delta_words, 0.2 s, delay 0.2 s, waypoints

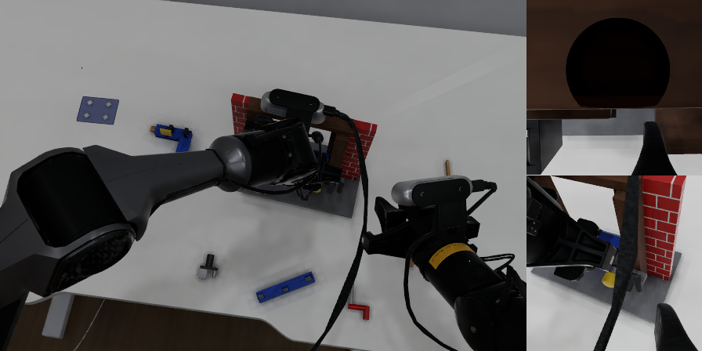R 169 696 257, -27 62 74, 96 17 20, 27. L 41 786 350, 6 95 32, 97 1 -24, 45. Camera 886, 0 92 40, 100 0 0

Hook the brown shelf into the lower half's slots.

R right 1 tipaway 0 open 1 L down 6 near 1 tipaway 1 close 11
